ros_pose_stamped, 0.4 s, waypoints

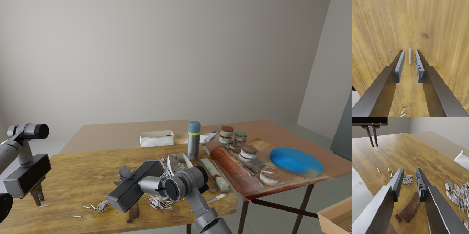R 613 200 172, 61 65 -46, 78 -59 21, 19. L 653 548 32, 1 1 -100, 100 9 1, 16. Base. Camera 128 1 588, 94 0 -34, 0 -100 1
right_pose: {position: {x: 0.6126, y: 0.1998, z: 0.1722}, orientation: {x: -0.738, y: -0.431, z: -0.499, w: 0.146}}
right_gripper: {position: 0.0189}
left_pose: {position: {x: 0.6533, y: 0.5476, z: 0.0319}, orientation: {x: 0.676, y: 0.737, z: 0.005, w: 0.002}}
left_gripper: {position: 0.0159}
base: {forward: 0.0000, left: 0.0000, turn_left: 0.000}

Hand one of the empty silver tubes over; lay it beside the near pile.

right_pose: {position: {x: 0.6126, y: 0.1978, z: 0.1702}, orientation: {x: -0.734, y: -0.432, z: -0.504, w: 0.145}}
right_gripper: {position: 0.0195}
left_pose: {position: {x: 0.6533, y: 0.5456, z: 0.0239}, orientation: {x: 0.681, y: 0.733, z: 0.000, w: -0.001}}
left_gripper: {position: 0.0153}
base: {forward: 0.0000, left: 0.0000, turn_left: -0.001}
